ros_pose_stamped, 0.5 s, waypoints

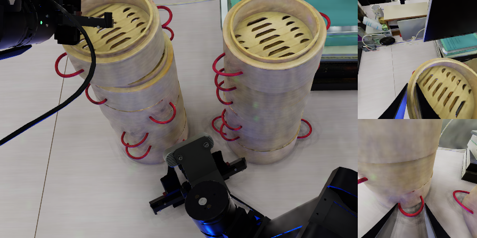R 336 71 24, 85 43 -29, 45 -89 1, 41. L 404 195 310, 70 -13 -70, -17 -98 1, 15. Camera 1 0 725, 50 10 -86, 3 -100 -9
right_pose: {position: {x: 0.3365, y: 0.0705, z: 0.0237}, orientation: {x: -0.782, y: -0.190, z: -0.579, w: 0.134}}
right_gripper: {position: 0.0407}
left_pose: {position: {x: 0.4044, y: 0.1954, z: 0.3101}, orientation: {x: 0.919, y: -0.079, z: 0.383, w: 0.038}}
left_gripper: {position: 0.0149}

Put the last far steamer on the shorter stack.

right_pose: {position: {x: 0.3366, y: 0.0703, z: 0.0236}, orientation: {x: -0.782, y: -0.190, z: -0.579, w: 0.134}}
right_gripper: {position: 0.0310}
left_pose: {position: {x: 0.4051, y: 0.1917, z: 0.2904}, orientation: {x: 0.921, y: -0.077, z: 0.380, w: 0.035}}
left_gripper: {position: 0.0000}
